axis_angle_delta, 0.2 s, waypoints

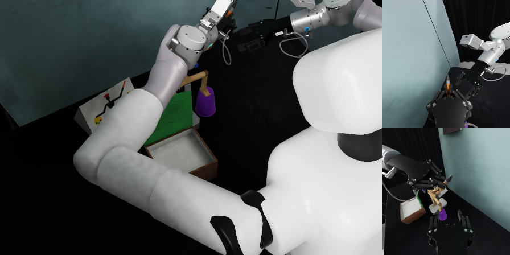R 568 -160 249, 47 76 -45, 84 -55 -6, 59. L 585 -114 334, 57 -75 -34, -82 -48 -30, 9. Camera -246 435 1118, 55 -29 -79, -46 -89 1

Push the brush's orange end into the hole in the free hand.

right position: 0.0 0.0 0.0; rotation: 0.10 -0.43 0.90 0.2
left position: 0.0 -0.3 -0.5; rotation: 1.00 0.00 -0.01 2.3; gripper: 0.0
